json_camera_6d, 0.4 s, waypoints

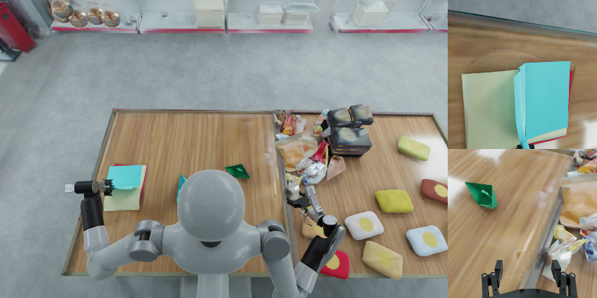R 377 253 1236, -33 -34 88, 91 -35 21, 69. L -630 218 1311, -4 17 98, -5 -98 17, 8. Camera 1418, 1 -50 -87
{"right": {"position": [0.377, 0.253, 1.236], "rotation": [-0.233, -0.873, -0.428, 0.914, -0.346, 0.210], "gripper": 0.069}, "left": {"position": [-0.630, 0.218, 1.311], "rotation": [-0.998, 0.045, -0.044, -0.052, -0.984, 0.168], "gripper": 0.008}}

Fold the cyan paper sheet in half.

{"right": {"position": [0.377, 0.253, 1.236], "rotation": [-0.233, -0.873, -0.428, 0.914, -0.346, 0.210], "gripper": 0.069}, "left": {"position": [-0.634, 0.159, 1.332], "rotation": [-0.998, 0.044, -0.043, -0.051, -0.984, 0.169], "gripper": 0.000}}
